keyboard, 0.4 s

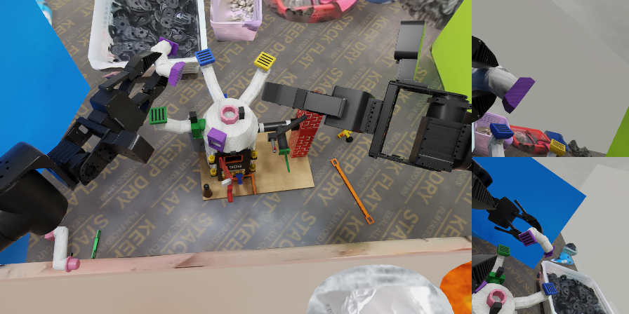R 60 456 321, -85 28 44, 48 77 43, 53. L -144 530 443, 53 -8 84, 38 91 -16, 26. Camera 873, 0 91 42, 100 0 0

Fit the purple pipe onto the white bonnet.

L> d23 r40 s23 k4 q3 l16 x26
